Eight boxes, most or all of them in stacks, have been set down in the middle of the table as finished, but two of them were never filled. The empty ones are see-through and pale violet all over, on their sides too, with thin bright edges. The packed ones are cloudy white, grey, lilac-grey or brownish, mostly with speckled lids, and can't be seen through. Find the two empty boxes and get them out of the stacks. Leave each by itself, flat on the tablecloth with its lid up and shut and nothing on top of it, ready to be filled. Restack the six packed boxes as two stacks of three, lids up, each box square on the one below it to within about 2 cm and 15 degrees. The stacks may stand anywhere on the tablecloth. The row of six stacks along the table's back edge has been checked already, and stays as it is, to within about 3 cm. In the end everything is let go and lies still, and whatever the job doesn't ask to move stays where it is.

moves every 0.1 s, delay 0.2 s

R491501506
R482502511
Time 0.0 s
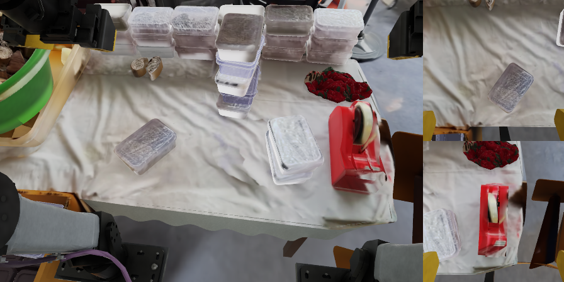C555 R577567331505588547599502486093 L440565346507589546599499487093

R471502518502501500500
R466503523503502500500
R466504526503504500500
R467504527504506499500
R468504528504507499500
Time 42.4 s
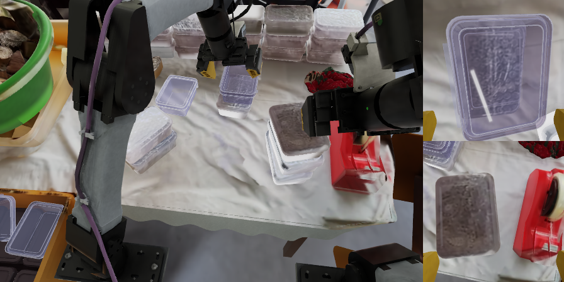C555 R549589322496582557600501506093 L507616380526596512594478474092

L512512502
L514507501
L514504500
L510502502
L506502504
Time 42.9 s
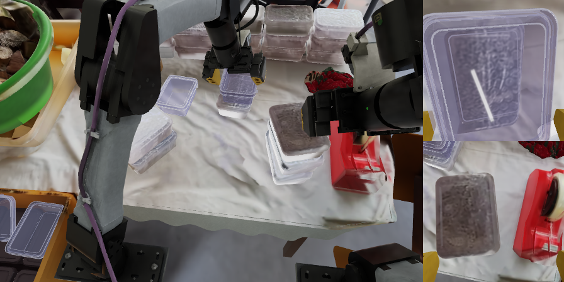C555 R549589322496582557600501506093 L511620379525596511594479473092

L504504506502498501500
L504508506502498502500
L503508506501498503500
L501509506502497507500
L498511506502496510500
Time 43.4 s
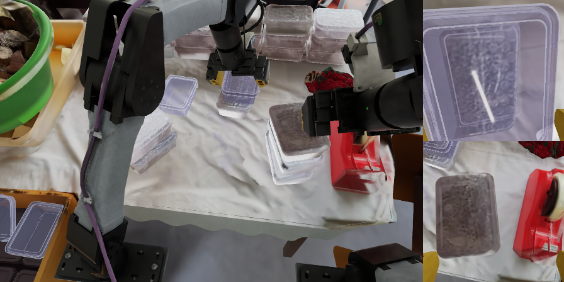C555 R549589322496582557600501506093 L512622380523596513594481473093

L496511505502495512500
L494510504502495513500
L493508503502494513500
L494503503502495510500
L495498502502496506500
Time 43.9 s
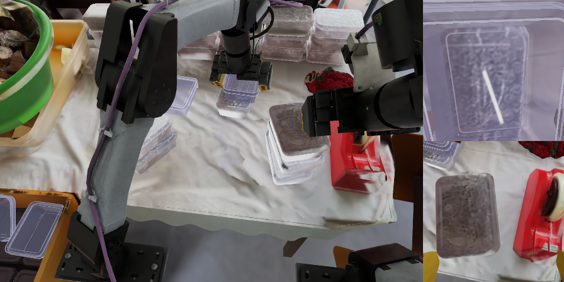C555 R549589322496582557600501506093 L512626381511598516596493474093

L495495502501497503500
L496495502501497502500
L497495502500497501500
L497495502
L498496502
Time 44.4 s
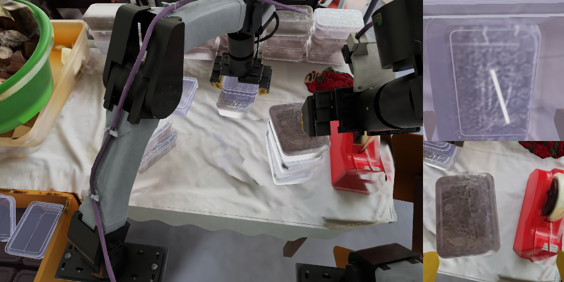C555 R549589322496582557600501506093 L511627381506598517597498475093

L498500500
L498501500
L498502500
hold
hold
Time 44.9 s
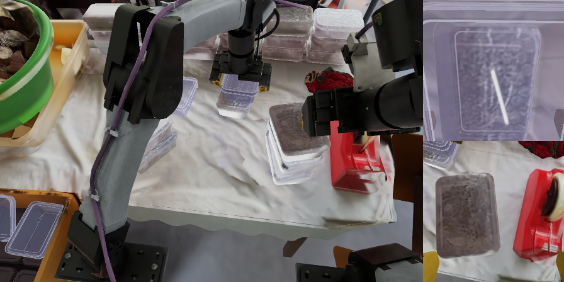C555 R549589322496582557600501506093 L511625381506598517597498477093

hold
L500500500500501500491
L500500500500501500491
L500500500500501500494
L501500500500501500494
L501500500500501500494
L501500500500500500504
hold
L500490500
L500480500
L497466492500501500500
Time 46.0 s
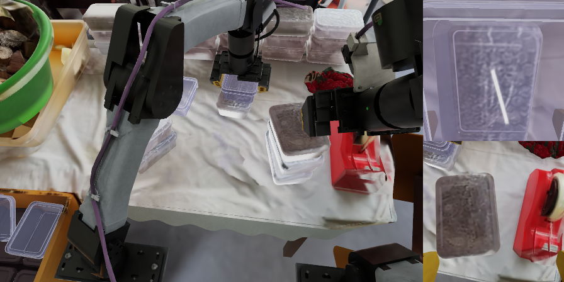C555 R549589322496582557600501506093 L511625381505598517597499477090

L493456484
L487469469500503500500
L484475460502505499500
L484481455503506498500
L495483473505506496500
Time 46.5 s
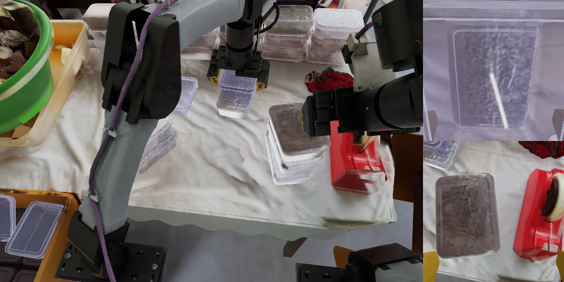C555 R549589322496582557600501506093 L506620374502599512597501476090

L499489479507506495500
L497495476507507495500
L492498464505508496500
L497491475506507495500
L500489479507507494500
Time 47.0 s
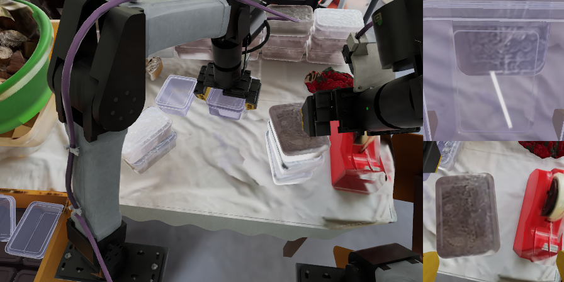C555 R549589322496582557600501506093 L500622359502599511595502470090

L498493477507507494500
L492499465505508495500
L496496474504506495500
L497496476505506495500
L498498475505506494500
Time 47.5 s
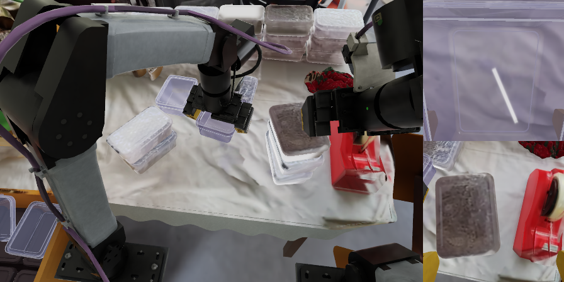C555 R549589322496582557600501506093 L495624346504599513593501463090

L493502466504507495500
L494506468503506495500
L498508477504504495500
L500510483504502495500
L503506489504501495500
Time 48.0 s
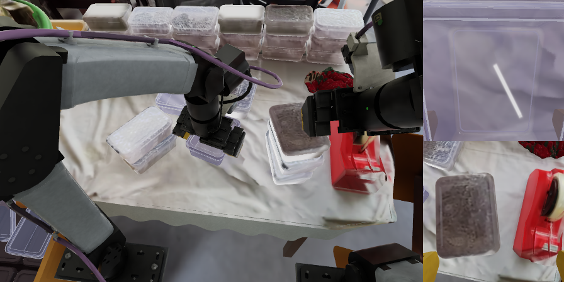C555 R549589322496582557600501506093 L491628334505599513590501457090

L504505495504501494500
L506504500504500494500
L505505500504500495500
L505505500503500495500
L504505499502499496500
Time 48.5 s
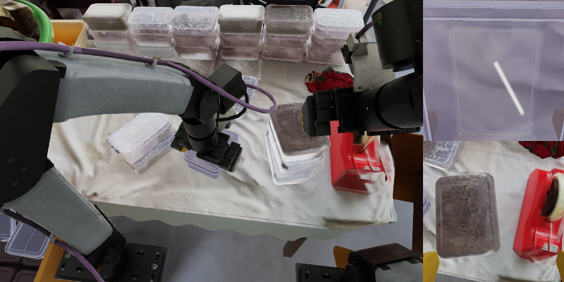C555 R549589322496582557600501506093 L490634331506599514590501456090

L504503499502500496500
L504504498502500497500
L503506498501500497500
L503508497
L503506498
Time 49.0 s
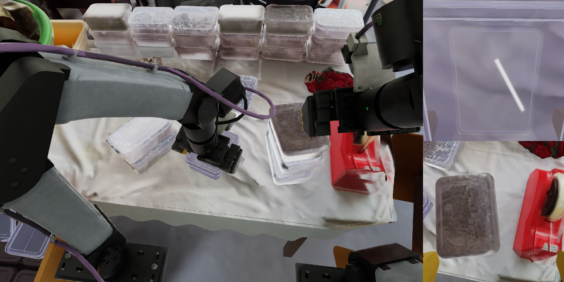C555 R549589322496582557600501506093 L491635332507599515590500456090

L503504498
L503501498
L503501497
L502501497
L502501497
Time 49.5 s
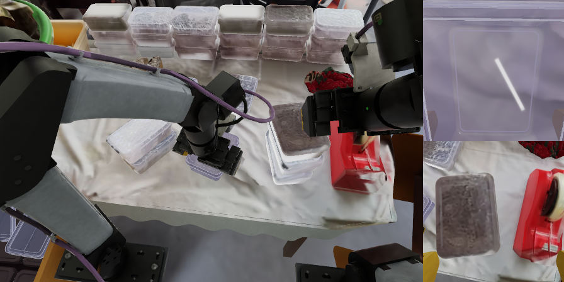C555 R549589322496582557600501506093 L491636332508598516590500456090

L502500497
L502499497
L501499497
L501499498
L501499498
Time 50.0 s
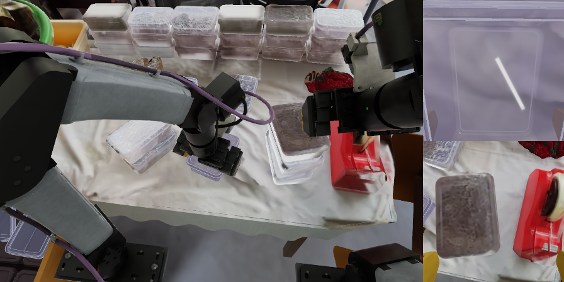C555 R549589322496582557600501506093 L491637332509598516590500456090

hold
hold
hold
L499498501
L499498501
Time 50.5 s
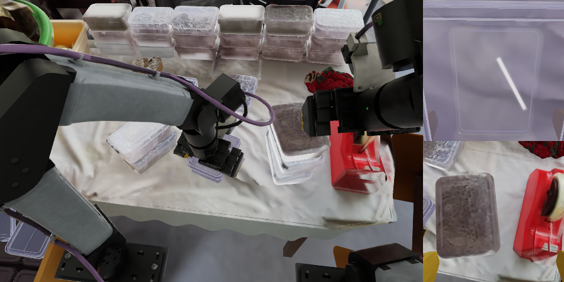C555 R549589322496582557600501506093 L491637331510598515590498456090

L499498501
hold
hold
hold
L500499501500499500514
hold
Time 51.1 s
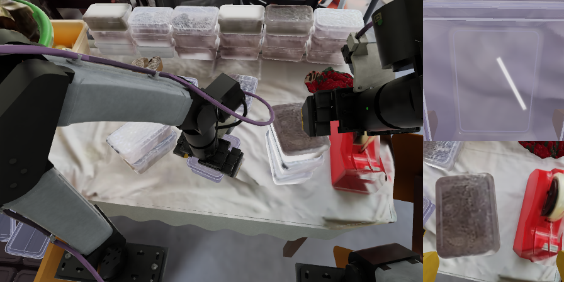C555 R549589322496582557600501506093 L491637331509598515590498456090

hold
hold
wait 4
L500489500
L499480498
L497460494
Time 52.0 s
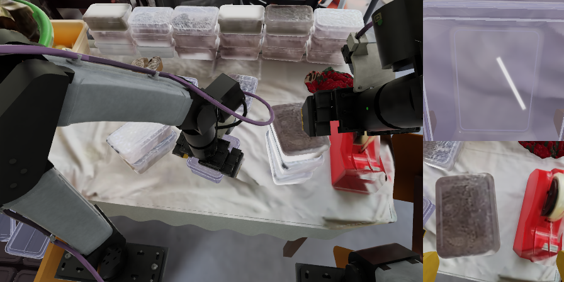C555 R549589322496582557600501506093 L491636330509598515590498456092

L495446491
L500448506500499501500
L505458521499498502500
L507481532497497504500
L506499535496497505500
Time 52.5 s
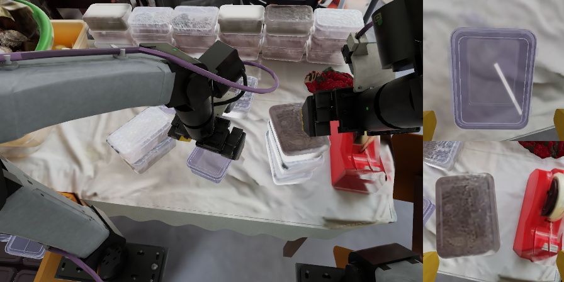C555 R549589322496582557600501506093 L494615334514597521590496457092

L506508536496497505500
L504508524497499504500
L507504528499499503500
L509503532500499502500
L512503542500497502500
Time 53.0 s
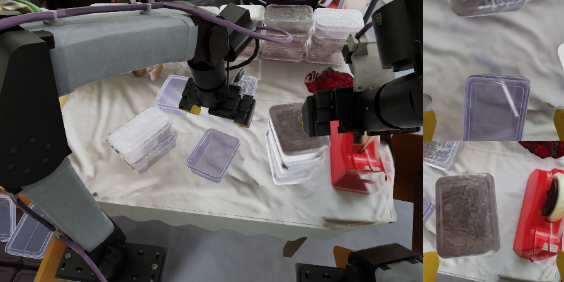C555 R549589322496582557600501506093 L498613347511598519593497463092

L507506532500498502500
L506507531499498503500
L507507532499498503500
L511506539500497503500
L506508531500498503500
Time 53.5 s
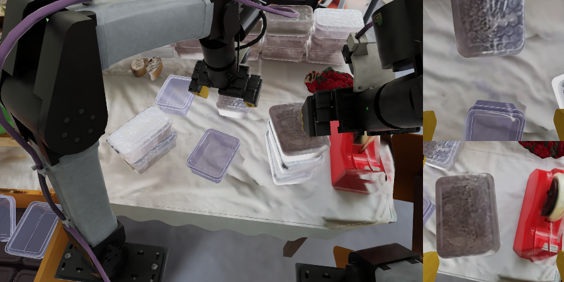C555 R549589322496582557600501506093 L503611361511597521594496467092

L502512524499498504500
L501514520498498504500
L502515522498498503500
L501516519498499503500
L499516516498499503500
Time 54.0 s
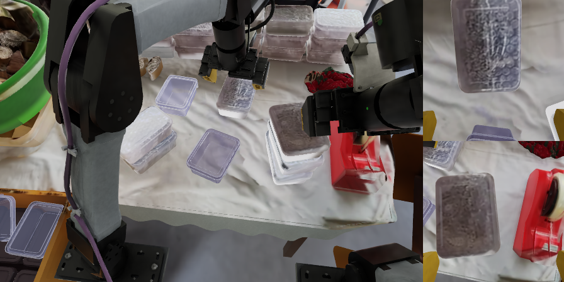C555 R549589322496582557600501506093 L508612372511597523595496470092

L499514511498499503500
L499515508499500503500
L498518506498500503500
L498520507498500503500
L498523508498500503500
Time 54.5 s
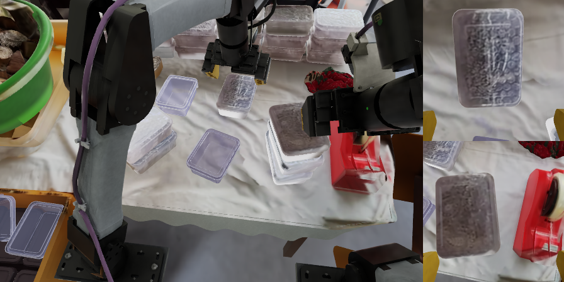C555 R549589322496582557600501506093 L508613375511597523596497471092

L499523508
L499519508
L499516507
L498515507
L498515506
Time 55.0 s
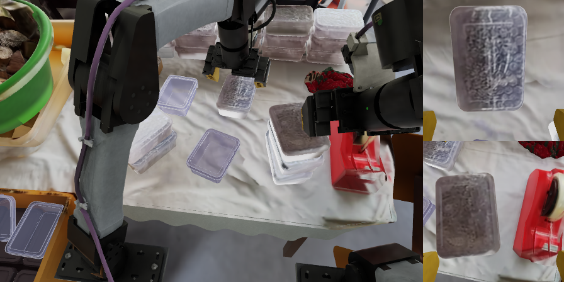C555 R549589322496582557600501506093 L508615375510597522596497471092

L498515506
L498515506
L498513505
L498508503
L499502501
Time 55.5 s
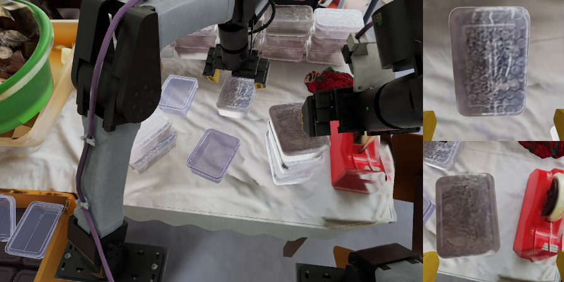C555 R549589322496582557600501506093 L508618376509597521596498471092

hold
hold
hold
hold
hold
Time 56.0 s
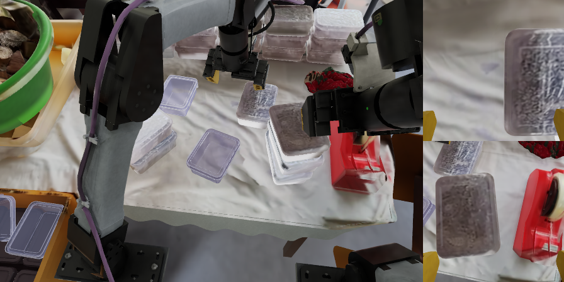C555 R549589322496582557600501506093 L508619377508597522596498471092

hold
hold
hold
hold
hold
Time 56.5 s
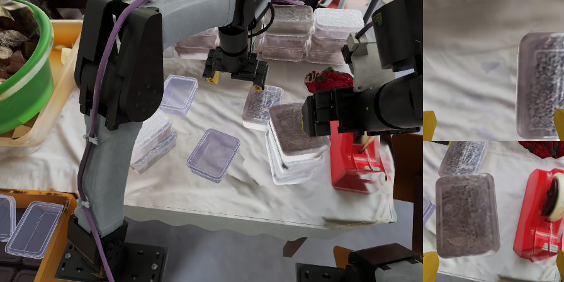C555 R549589322496582557600501506093 L508619377508597521596499471092

L507496497
L514494495
L523490491498500500500
L531487489
L532490488497500501500
L525499486495499502500
L517505488495498503500
L512508489495497503500
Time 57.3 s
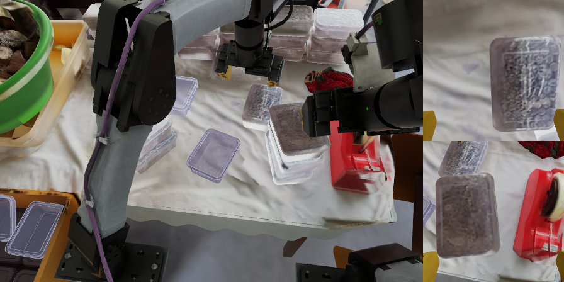C555 R549589322496582557600501506093 L518614375510597522595498468092

L510506491496498502500
L511504493497498501500
L509505494
L508508495
L507511496
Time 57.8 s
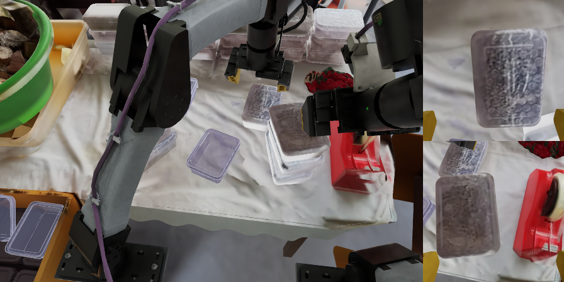C555 R549589322496582557600501506093 L522615372508598518595498469092

L506512496
L505512497
L505512497
L505509498
L505509498
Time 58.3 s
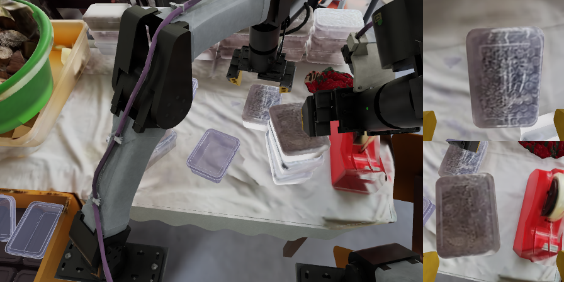C555 R549589322496582557600501506093 L522616372507598518595498469092

L504509497
L504509497
L504508498
L502505498
L501502500
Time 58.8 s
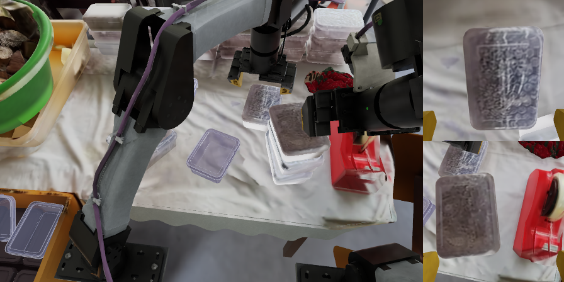C555 R549589322496582557600501506093 L523618371507598517595499470092

hold
L500498501
L500498501
L500498501
L500498501
L500498501
L500498501
L500498501
L500498500
L500498500
L500498500
L500498501
hold
L500498500
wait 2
L503506500
L506514500
L507526502
L506535501
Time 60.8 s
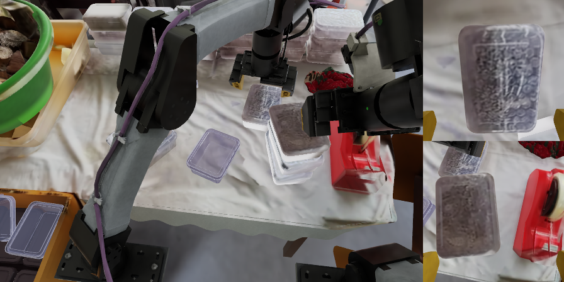C555 R549589322496582557600501506093 L524619372507598518595498470092

L505533500
L505533501
L505529501
L504528500
L502527499
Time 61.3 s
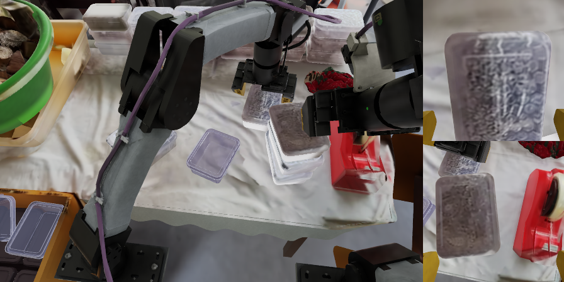C555 R549589322496582557600501506093 L525628373508598518595498470092

L501525498
L501523498
L501522498
L500519498
L499520497498500502500
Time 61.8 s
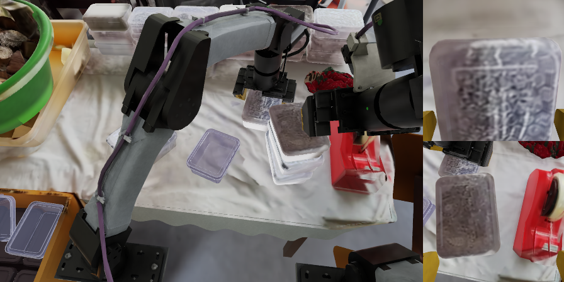C555 R549589322496582557600501506093 L526632374509598519595497470092

L499521497498500502500
L498520496498500502500
L498518496497500503500
L498516495497500503500
L498513496498500502500
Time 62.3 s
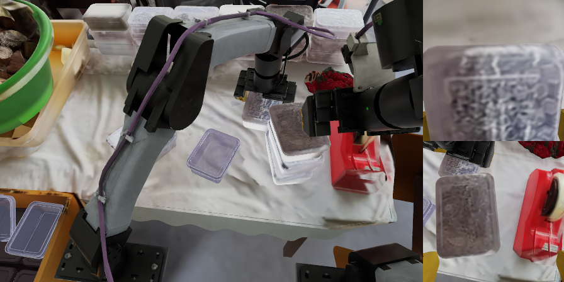C555 R549589322496582557600501506093 L526635374508598519595497470092

L498510496
L498509496
L498508496
L499506497
L500504498
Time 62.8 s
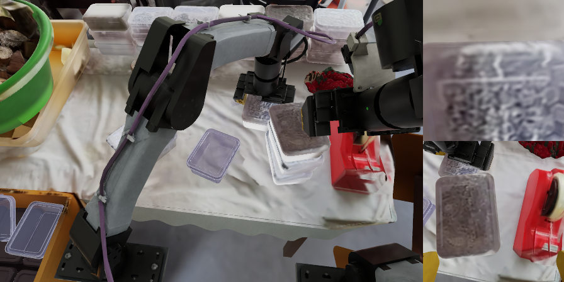C555 R549589322496582557600501506093 L526637374507598518595498470092

L500504499
L500503499
L500502500
hold
hold
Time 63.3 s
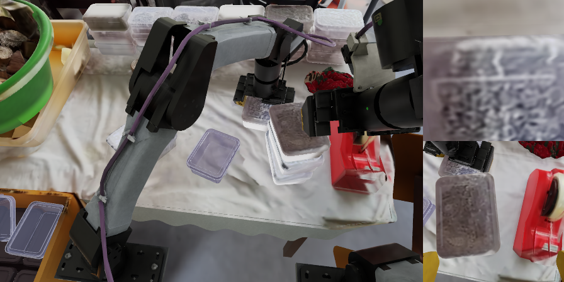C555 R549589322496582557600501506093 L526638373507598517595498470092

hold
hold
L500499500500500500470
L500499500500500500470
L500499500500500500480
L500499500500500500481
